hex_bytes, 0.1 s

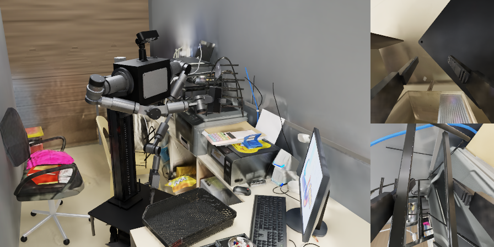R 262 613 2086, 61 29 74, -8 95 -30, 64. L -208 1148 1788, -14 95 -28, -21 24 95, 56. Camera 964, 0 34 94, 100 0 0

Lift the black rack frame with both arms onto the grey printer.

8018018077F17FC800BCE80080080080080080064E
